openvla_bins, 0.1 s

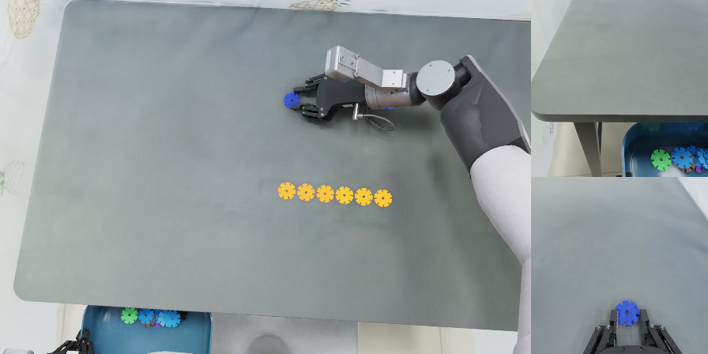R 66 -148 905, -83 -1 56, 16 -96 22, 26. L -331 288 872, 9 -55 83, 100 3 -9, 3. Camera 854, -1 -25 -97

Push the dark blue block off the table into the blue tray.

121 131 127 128 127 123 95 128 128 128 128 128 128 0
